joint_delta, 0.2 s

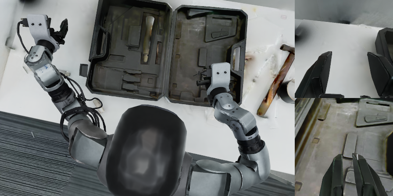R joints -28 -51 9 -34 80 54 -30, 306 -119 102, 75 31 -59, 37 -93 -2, 11. L joints -31 35 47 -13 5 68 -44, 319 382 137, 90 14 -42, 18 -98 5, 47. Camera 95 22 797, 10 3 -99, 27 -96 -1

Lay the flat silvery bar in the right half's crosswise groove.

R559440415493529491563499 L471493503531514510536499
